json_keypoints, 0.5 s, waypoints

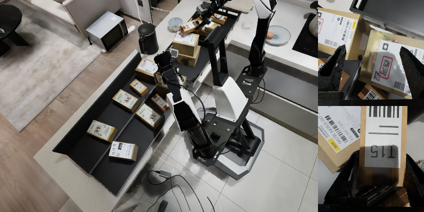R 408 -225 232, 50 57 -65, 86 -42 29, 50. L 362 135 225, 52 -51 -69, -84 -43 -32, 67. Camera -2 564 929, 33 -28 -90, -79 -60 -11
{"right": {"points": [347.8, -292.6, 310.9, 378.2, -210.0, 222.1, 438.0, -239.5, 242.6]}, "left": {"points": [299.2, 195.7, 307.8, 325.3, 116.2, 211.4, 398.5, 153.8, 239.5]}}

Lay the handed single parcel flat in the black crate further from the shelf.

{"right": {"points": [326.0, -421.5, 286.0, 395.7, -369.2, 202.4, 411.8, -389.8, 207.2]}, "left": {"points": [251.4, 262.3, 262.6, 299.5, 192.1, 164.6, 357.7, 268.2, 188.4]}}
